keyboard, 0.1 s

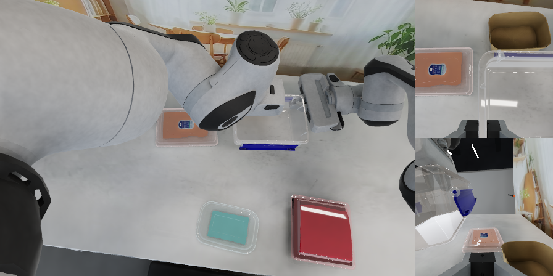R 266 643 487, -100 9 -3, -3 2 100, 0. L 78 560 386, -1 97 22, 100 1 2, 7. Camera 768, 1 87 49, 100 -1 0

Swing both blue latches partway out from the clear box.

R> a1 L> x7
